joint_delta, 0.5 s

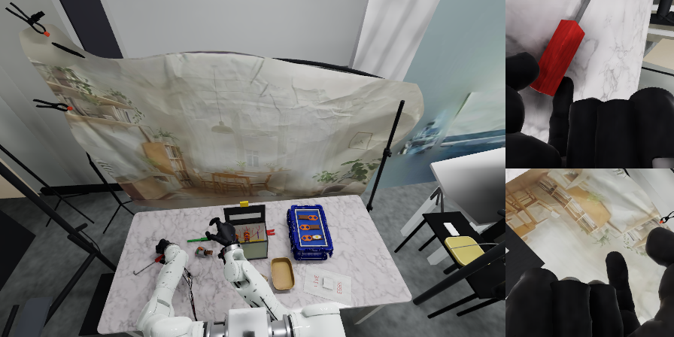R joints -83 -98 44 -111 -61 39 2, 441 156 393, 30 95 -10, -95 30 1, 28, tips -17 -137 197, -5 -169 191, -30 -137 94, -13 -136 82, 2 -128 80. L joints 64 -59 -60 -55 99 13 -36, 512 490 14, -26 39 -88, 82 57 0, 26, tips -32 149 186, -22 174 181, -29 139 86, -18 136 76, 1 131 70. Camera -122 -17 1337, 70 -4 -71, -8 -100 -2

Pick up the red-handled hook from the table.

R500500500500500500500504t500500500i500500500 L496501501493501492487474t504505497i504493496l500500500
